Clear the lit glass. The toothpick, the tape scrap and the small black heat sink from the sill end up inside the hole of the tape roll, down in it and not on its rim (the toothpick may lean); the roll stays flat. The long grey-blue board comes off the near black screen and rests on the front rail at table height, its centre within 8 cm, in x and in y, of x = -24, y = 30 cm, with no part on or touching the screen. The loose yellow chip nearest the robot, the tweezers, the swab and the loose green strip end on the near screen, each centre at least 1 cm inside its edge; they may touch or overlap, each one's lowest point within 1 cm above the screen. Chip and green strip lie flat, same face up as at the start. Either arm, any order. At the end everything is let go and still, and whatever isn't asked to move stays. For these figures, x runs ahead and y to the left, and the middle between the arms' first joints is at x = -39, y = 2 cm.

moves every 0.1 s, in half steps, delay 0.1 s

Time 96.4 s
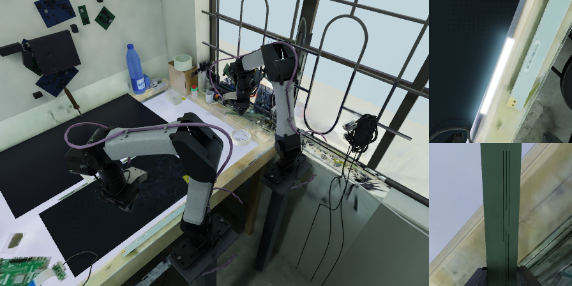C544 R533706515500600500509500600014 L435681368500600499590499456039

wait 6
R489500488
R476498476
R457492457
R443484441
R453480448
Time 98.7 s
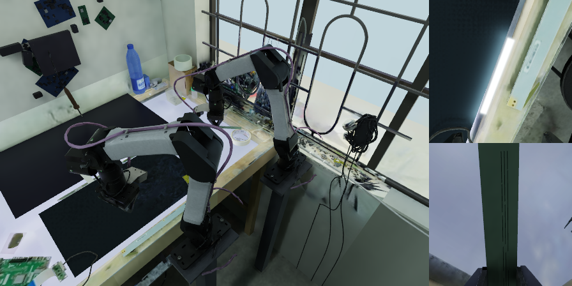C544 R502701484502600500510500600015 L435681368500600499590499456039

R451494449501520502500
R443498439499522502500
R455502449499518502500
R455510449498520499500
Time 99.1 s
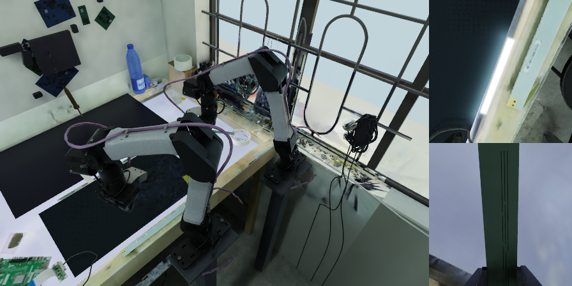C544 R495699477500600501515499599015 L435681368500600499590499456039

R454514446496522499500
R444514437498524499500
R454512446498518499500
R456510445498520499500
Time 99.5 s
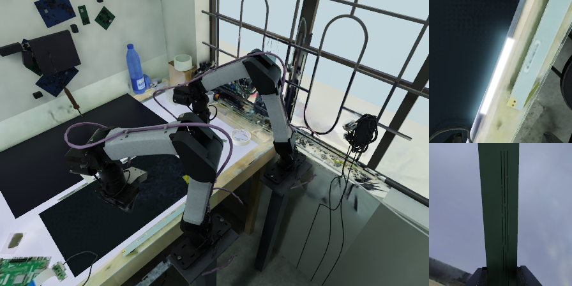C544 R486700466500600501524499597015 L435681368500600499590499456039

R454512446498522499500
R446514437499524498500
R456512447497518497500
R458512445497518497500
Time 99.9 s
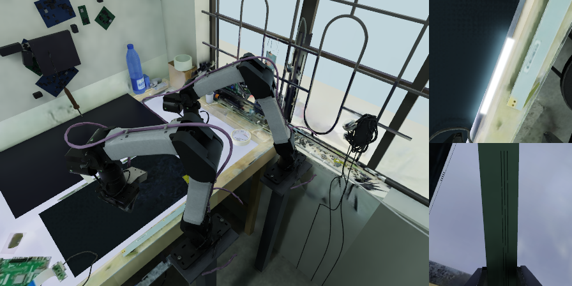C544 R478701458499600501531499595015 L435681368500600499590499456039

R459512443497522497500
R448514436499524498500
R459514443499518498500
R461516442497518497500
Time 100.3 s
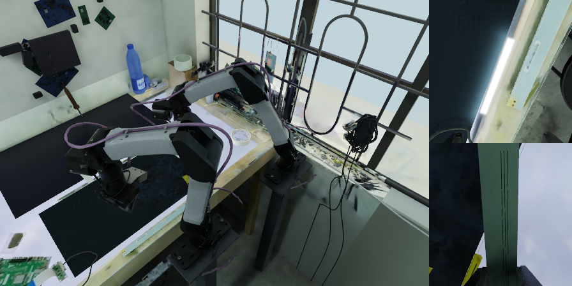C544 R470702449499600501539499592015 L435681368500600499590499456039

R461514442497520495500
R448516436497522497500
R462516447497518497500
R467522444497516495500
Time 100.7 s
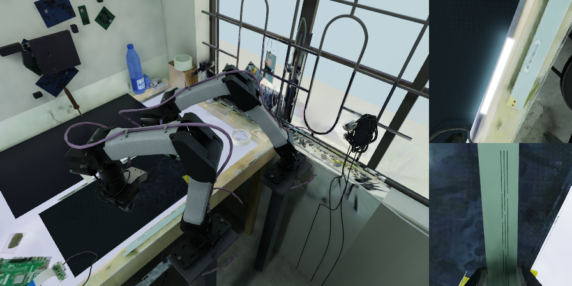C544 R461703440498600501546500589015 L435681368500600499590499456039

R467528444498516493500
R457532441499516496500
R472530449499512496500
R483532459498510493500
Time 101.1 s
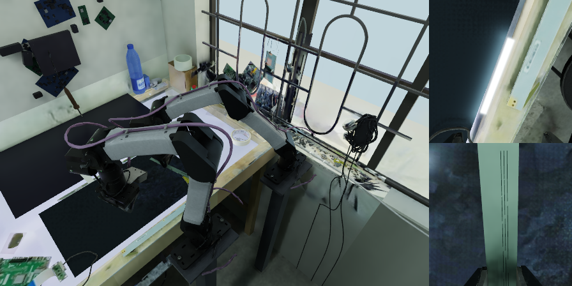C544 R454705431498600501552501585015 L435681368500600499590499456039

R486532471500508494500
R482534476499506496500
R488536478499504496500
R492532477
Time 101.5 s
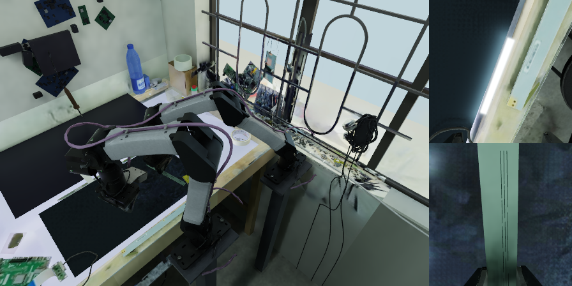C544 R451708428499600500555500583015 L435681368500600499590499456039

R493524481
R494524486
R497526489
R498530487
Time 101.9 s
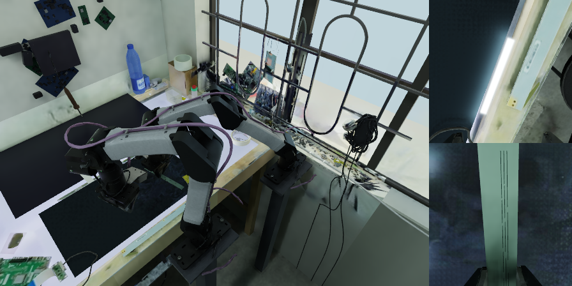C544 R449711425499600500556500583015 L435681368500600499590499456039

R496532486
R495528488
R495522490
R494518492
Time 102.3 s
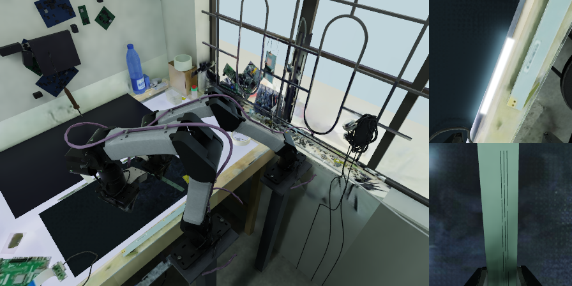C544 R450713425501600501556499583015 L435681368500600499590499456039

R494518492498500499518
R494518492498500499518
R494516492498500499511
R496516493
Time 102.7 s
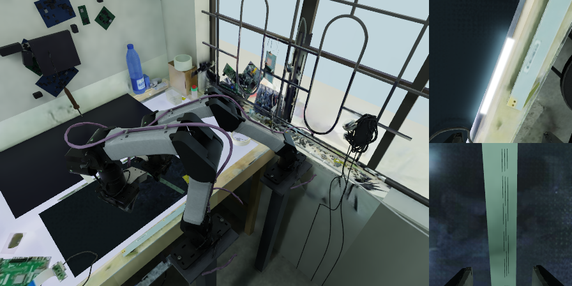C544 R449713425501600501556499583031 L435681368500600499590499456039

R498514493
R498508493
R497502495
hold
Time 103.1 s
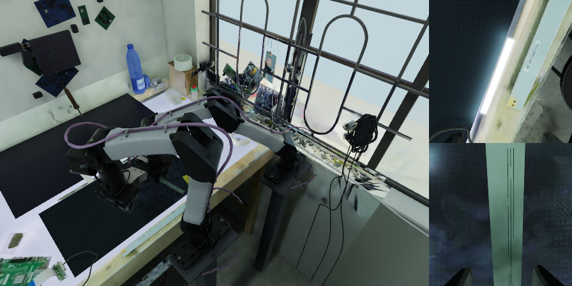C544 R449715424502600500556499583031 L435681368500600499590499456039

hold
hold
hold
R499482502
R499464502
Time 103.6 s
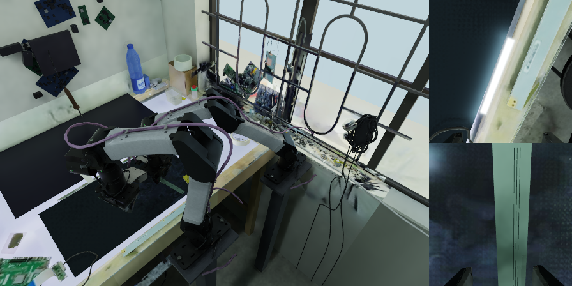C544 R449715423501600500556500583031 L435681368500600499590499456039

R508444515
R521434527
R541442552501498496500
R547436571
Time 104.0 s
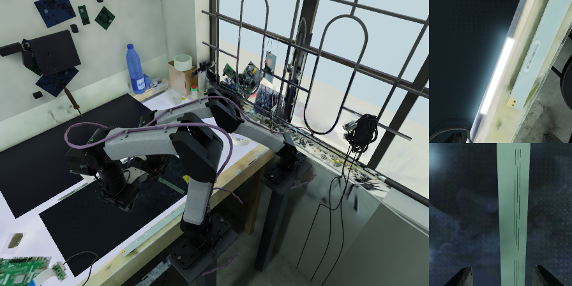C544 R448712423501600500556500583031 L435681368500600499590499456039

R542436574
R533446577501496509500
R531462576503494509500
R540476581504492507500
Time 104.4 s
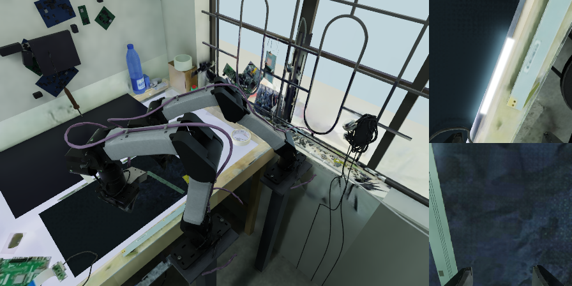C544 R456707435504600499558498582031 L435681368500600499590499456039

R526474565503492509500
R523472570503492509500
R524470572505492512500
R536472582505492510500
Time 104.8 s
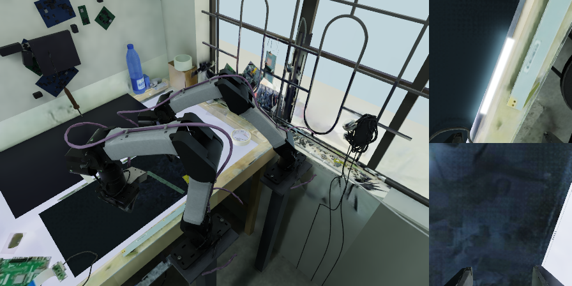C544 R462708445504600499557499582031 L435681368500600499590499456039

R530472568505492510500
R526470571505492510500
R530472574505492510500
R540476581506492508500
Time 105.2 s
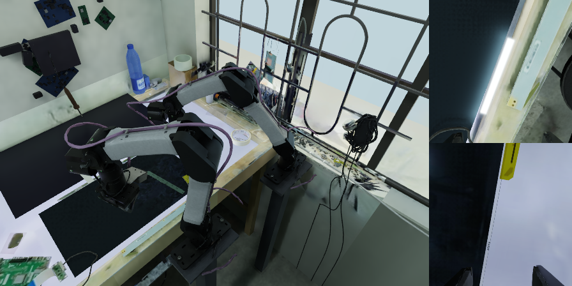C544 R466707455502600499557499582031 L435681368500600499590499456039

R532474566506492506500
R533474571506492508500
R534474573506490508500
R543476578506490506500
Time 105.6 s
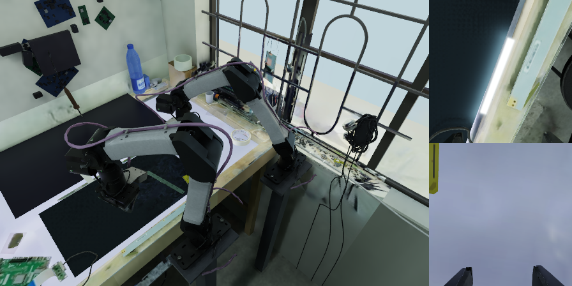C544 R472708467501600499557500582031 L435681368500600499590499456039

R534474567506492506500
R536476567506492506500
R537476570506490506500
R546478577506490506500
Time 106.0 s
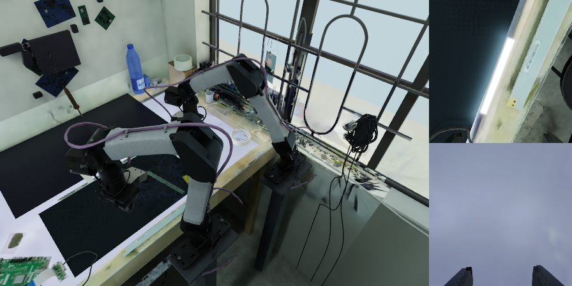C544 R478708478500600499556500583031 L435681368500600499590499456039

R537476564506492506500
R538476566507492504500
R538476568507490504500
R540476573507490504500
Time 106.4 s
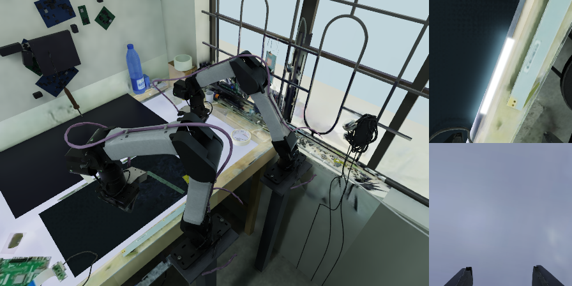C544 R484708488500600500556500583031 L435681368500600499590499456039

R535476565507492504500
R530476559507492504500
R522476551507492504500
R518478545507492504500
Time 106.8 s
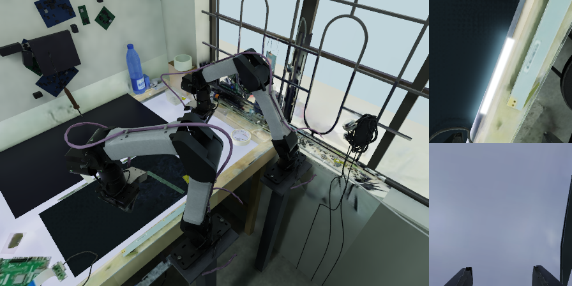C544 R490708497499600500555500583031 L435681368500600499590499456039

R517482541505492504500
R518484537505494504500
R515486532504494501500
R511490526504494501500
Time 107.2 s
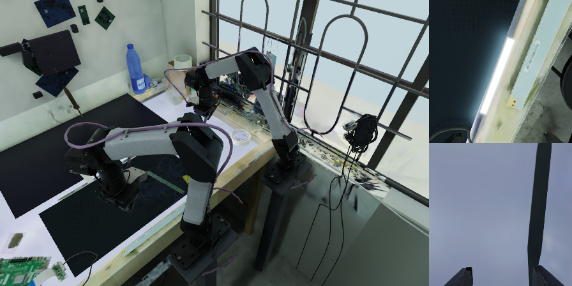C544 R491707502498600502554500584031 L435681368500600499590499456039

R509490524504494501500
R514496521
R516498522
R513498519
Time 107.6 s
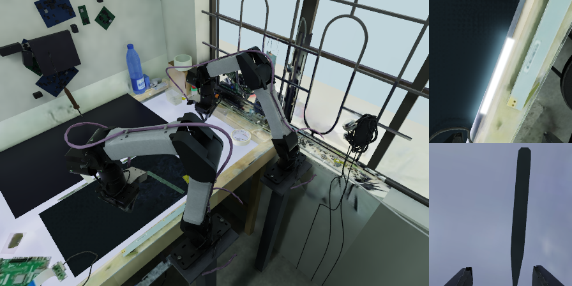C544 R492706505496600503553499585031 L435681368500600499590499456039

R510498514
R508498509
R508496507
R508498507
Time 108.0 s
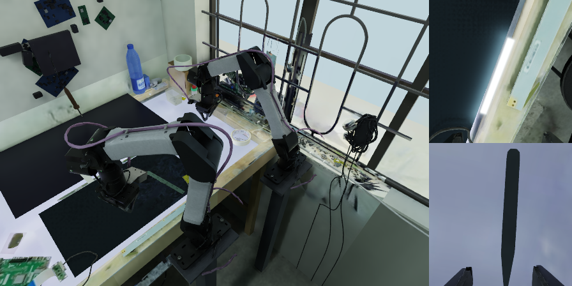C544 R493706506496600503552499585031 L435681368500600499590499456039

R508498507
R506496506
R505498504
R504498501
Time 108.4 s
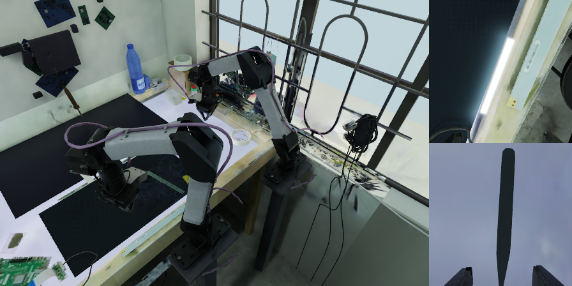C544 R493706507496600503552499586031 L435681368500600499590499456039

hold
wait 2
R503512497499504498500
R505524497497506497500
R505542497495508496500
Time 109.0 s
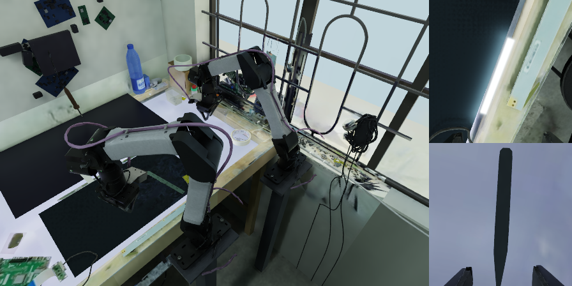C544 R494706507497600503551499586031 L435681368500600499590499456039

R506556495493510496500
R503554497495510496500
R504548495495510496500
R501534496497508497500
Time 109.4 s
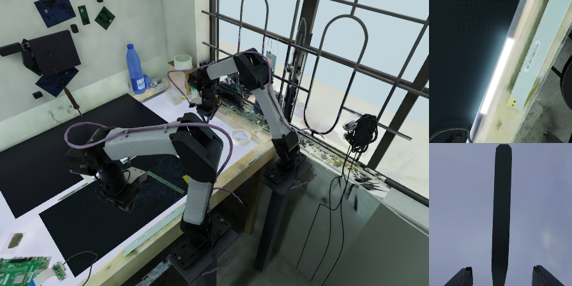C544 R494711507499600501553499585031 L435681368500600499590499456039

R501526496498506499500
R501518496
R501514498
R503514497498504499494
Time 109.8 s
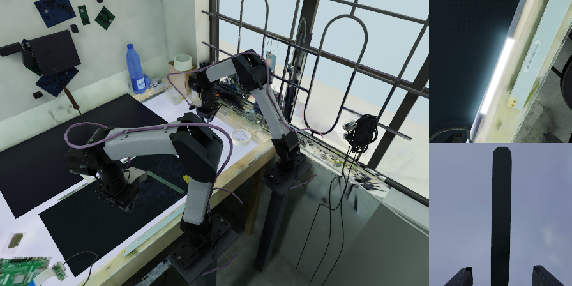C544 R494714507500600500554500584031 L435681368500600499590499456039

R504514495498504499494
R504514495498504499488
R504514495498504499488
R504512495498504499488
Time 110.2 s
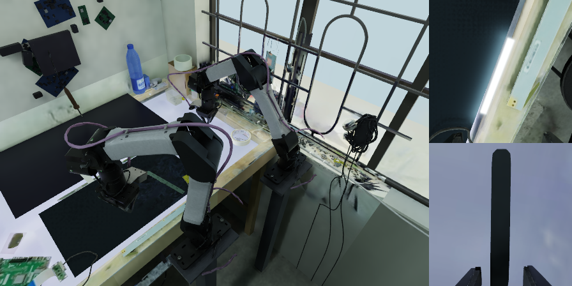C544 R494715508500600500554500584019 L435681368500600499590499456039

R501508496498502499491
R501504498498502499493
R501502498500500500495
R501502498500500500495
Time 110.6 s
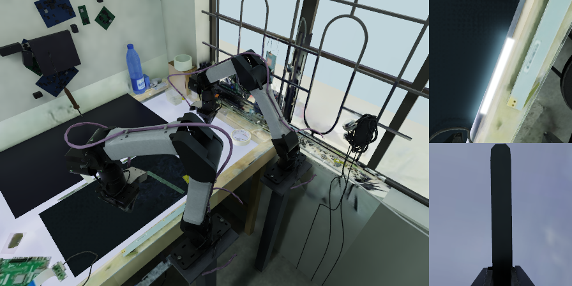C544 R495716507500600500555500583009 L435681368500600499590499456039

R501502498500500500495
R501496498500500500504
R501488498
R501472498
R501458498
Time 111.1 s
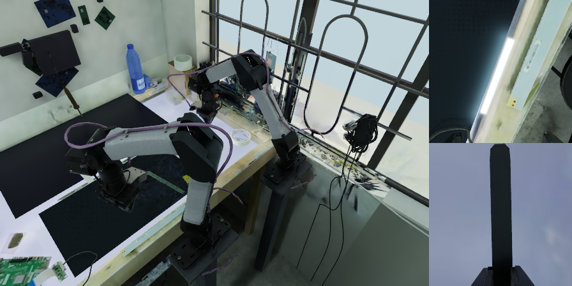C544 R495716507500600500556500583009 L435681368500600499590499456039

R501444498
R498432499
R494430505
R492432506
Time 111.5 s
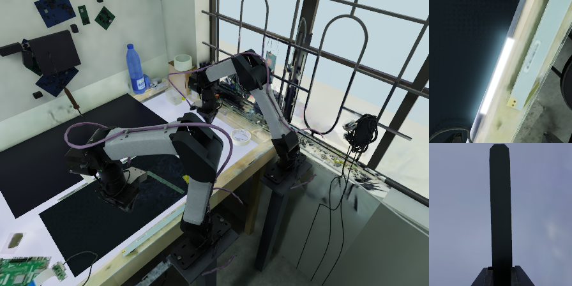C544 R496714506503600498556500583009 L435681368500600499590499456039

R494440505505500506500
R494444505505500506500
R492448506506498506500
R491448508506498506500
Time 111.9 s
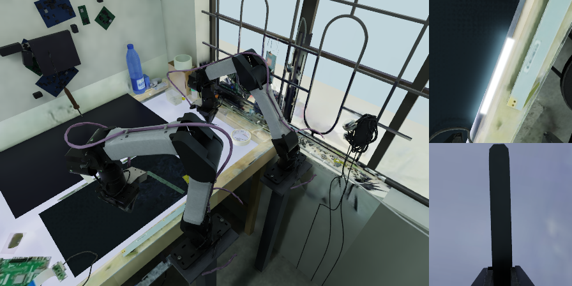C544 R496712506504600497556501583009 L435681368500600499590499456039

R489448509508498509500
R489448509508498509500
R489454509506498506500
R492468506505498506500
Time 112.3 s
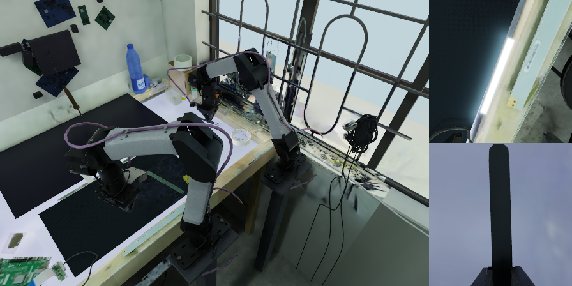C544 R496710506503600498556500583009 L435681368500600499590499456039

R498490501
R504506495
R506510495
R506510495
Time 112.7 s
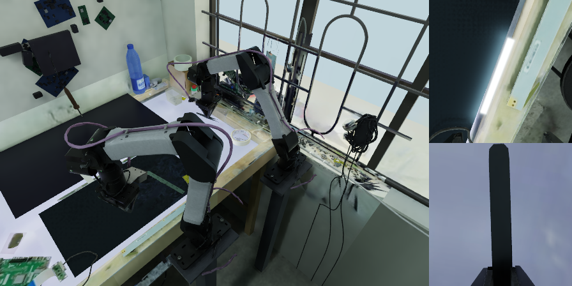C544 R494704508500600501556500583009 L435681368500600499590499456039

R506510495
R503508497
R502506499
R500504500
hold
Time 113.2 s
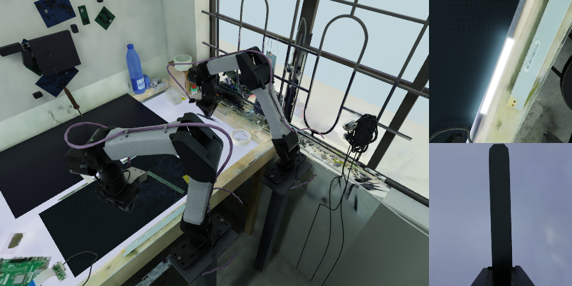C544 R495705507501600500555500583009 L435681368500600499590499456039

hold
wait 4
R485502481500502500500
R472502460
R460500440500506500500
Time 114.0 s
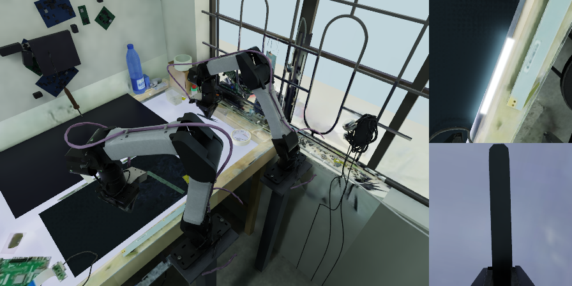C544 R495706506501600500556500583009 L435681368500600499590499456039

R446496423500506500500
R446490429502508501500
R450486432503512503500
R452486433503514503500
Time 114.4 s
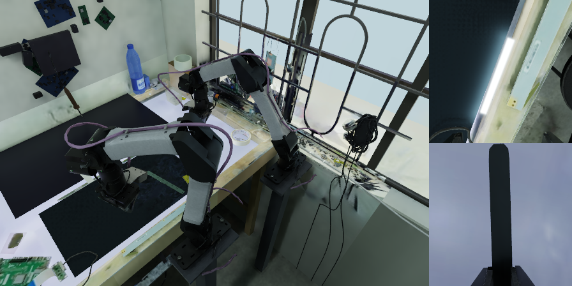C544 R487707495502600499555500584009 L435681368500600499590499456039

R450486430503514503500
R445484427503514503500
R444484424503514503500
R443484426503514505500
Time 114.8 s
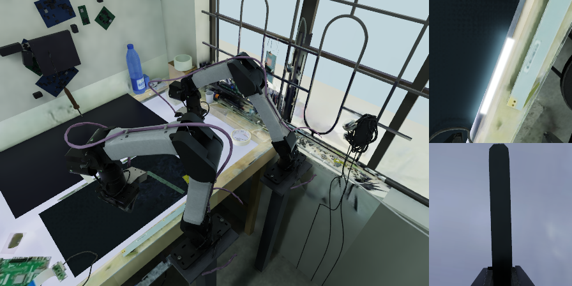C544 R480707483503600499557499582009 L435681368500600499590499456039

R443482428503514505500
R443486428501514502500
R443490428500514500500
R446500425499514498500
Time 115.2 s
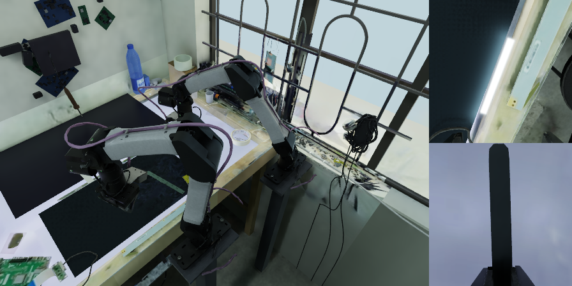C544 R471704471499600501559500581009 L435681368500600499590499456039

R453512423497514495500
R461518421496514493500
R461524423498514493500
R461526429498514493500
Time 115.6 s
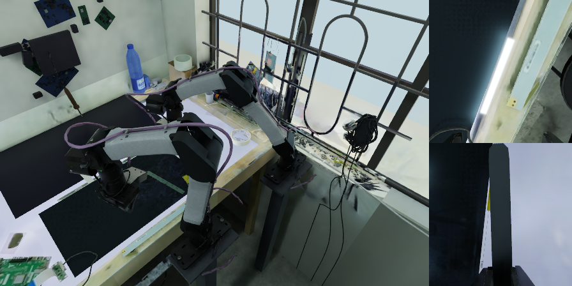C544 R462704459498600501561500579009 L435681368500600499590499456039

R465530437498512493500
R478526456498510493500
R485528466500510494500
R490528472499508496500
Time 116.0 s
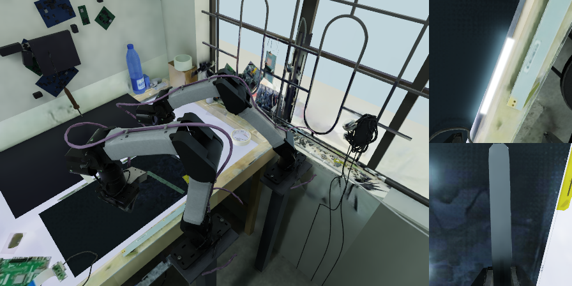C544 R456707450499600500563501577009 L435681368500600499590499456039

R487530473499506496500
R487530475
R484530476
R487524481
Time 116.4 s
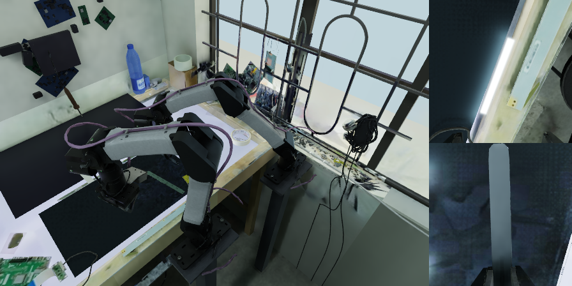C544 R455710447500600500565500576009 L435681368500600499590499456039

R488524486
R487524488
R487528488
R488526486
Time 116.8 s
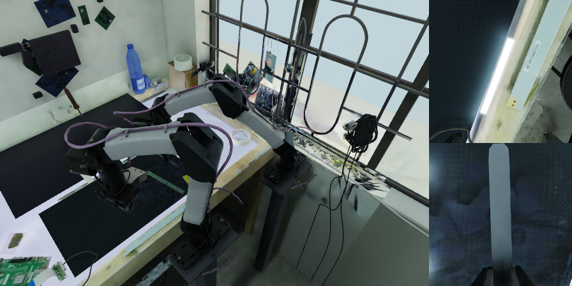C544 R454711446501600500565500576009 L435681368500600499590499456039

R491524487
R493520489
R492518491500502500518
R494518492501502498518
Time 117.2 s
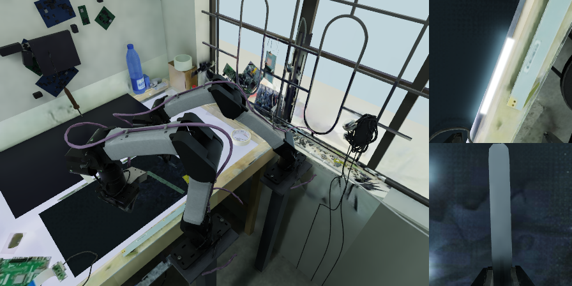C544 R454713446500600500565500576012 L435681368500600499590499456039

R496518493501502498512
R496514493
R497508495
R496500499
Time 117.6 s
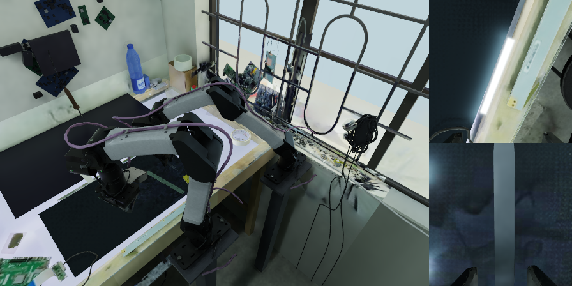C544 R454715445501600500565499576026 L435681368500600499590499456039

R498496501
R498496501
hold
hold
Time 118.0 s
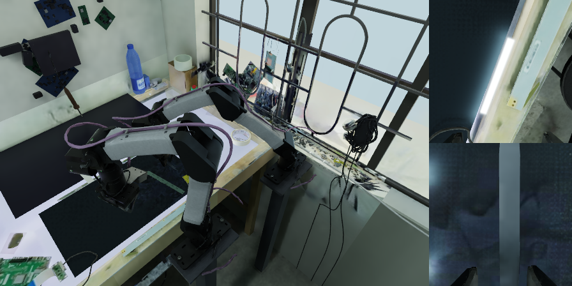C544 R453715444501600500566500575026 L435681368500600499590499456039

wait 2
R502482501
R502464501
R505444510502504499500
R513432521504508499500
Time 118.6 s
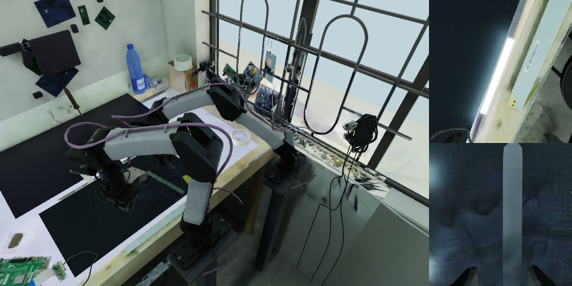C544 R452714444500600500566500575026 L435681368500600499590499456039

R528434544509518499500
R539436564515526500500
R545442585520536504500
R549454599524540505500
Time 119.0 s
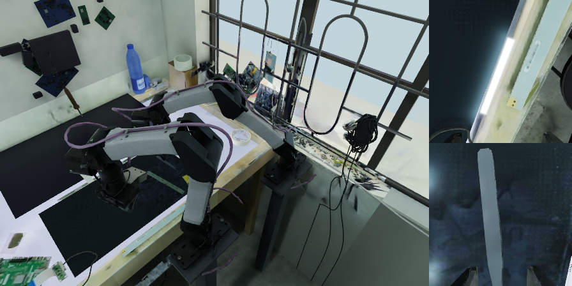C544 R454708449501600503571497570026 L435681368500600499590499456039

R537468583522534505500
R532476581521534506500
R531478583523534507500
R530474574520530508500
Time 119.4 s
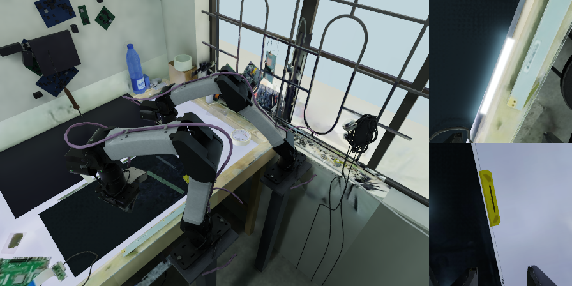C544 R461706461503599511582491556026 L435681368500600499590499456039

R529468582524532510500
R529468588526536510500
R528470578524532510500
R533472583524534510500
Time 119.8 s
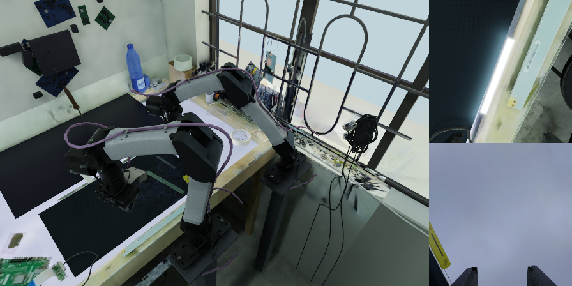C544 R465706472504598520590488542026 L435681368500600499590499456039

R536472586525536508500
R530470578522530509500
R533470583525532508500
R538472587527534508500
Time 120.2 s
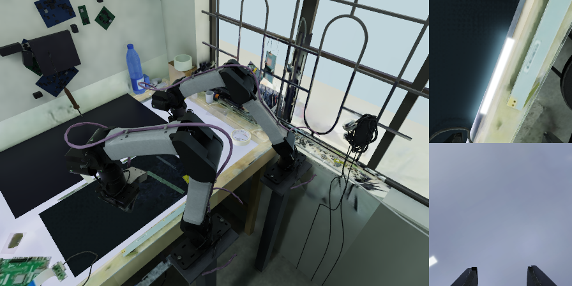C544 R470706483507596527596486525026 L435681368500600499590499456039

R533470575525532508500
R538470581525534508500
R539468585527536506500
R535470576525532506500
